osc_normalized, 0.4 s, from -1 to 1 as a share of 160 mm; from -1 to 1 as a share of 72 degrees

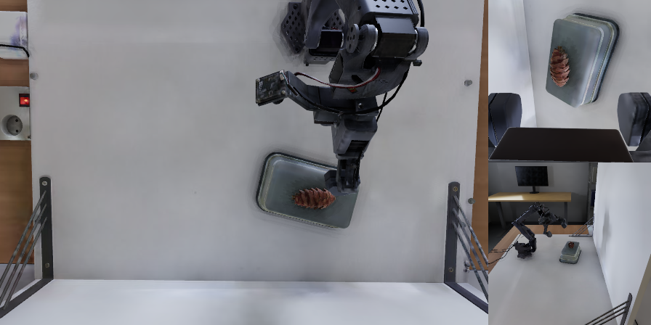R 190 0 158, 56 -4 -83, -83 1 -56, 87. Camera 173 -120 618, 7 1 -100, -1 100 1

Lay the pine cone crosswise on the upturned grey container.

done
